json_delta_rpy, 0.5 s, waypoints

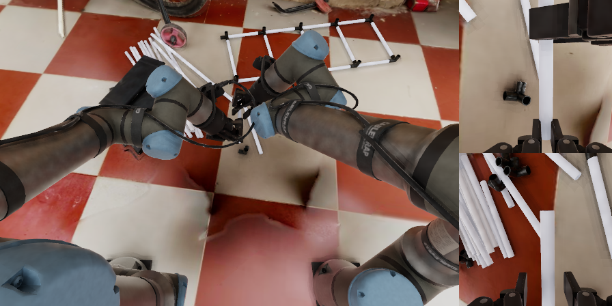R 512 -25 120, 0 50 -87, -1 -87 -50, 40. L 416 -18 119, 0 -57 -82, 0 -82 57, 12. Camera 76 6 760, 41 0 -91, 1 -100 0

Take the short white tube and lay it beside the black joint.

{"right": {"position": {"x": -0.1, "y": -1.7, "z": -1.0}, "grip": 0.00}, "left": {"position": {"x": -0.2, "y": -0.1, "z": 0.4}, "grip": 0.00}}
